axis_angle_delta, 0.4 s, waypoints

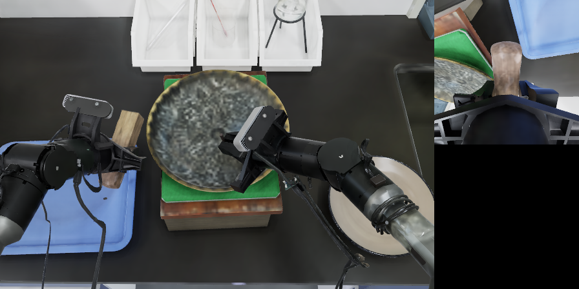R 357 -11 217, 45 74 -51, -87 50 -4, 5. L 347 188 218, 54 -25 -81, 29 95 -10, 36. Camera -1 -1 869, 48 2 -88, 0 -100 -2

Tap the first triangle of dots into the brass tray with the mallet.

right position: 2.7 -0.2 0.1; rotation: 0.23 -0.25 -0.94 2.2; gripper: 0.0
left position: 1.8 7.8 -11.0; rotation: 0.44 0.31 0.84 13.7; gripper: 0.0
